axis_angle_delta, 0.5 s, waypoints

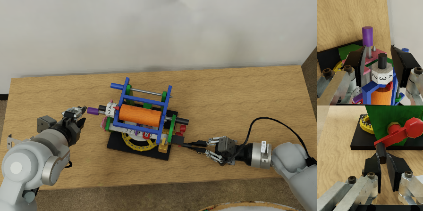R 409 -78 253, 26 93 -26, 96 -27 2, 14. L 483 239 396, 68 -19 -71, 68 -21 70, 36. Camera 129 45 1214, 41 -3 -91, -6 -100 0

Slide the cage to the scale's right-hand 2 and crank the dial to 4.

right position: 0.0 0.1 0.0; rotation: 0.59 0.29 0.76 0.6; gripper: 4.8
left position: 0.1 0.0 0.0; rotation: -0.67 -0.37 0.65 0.7
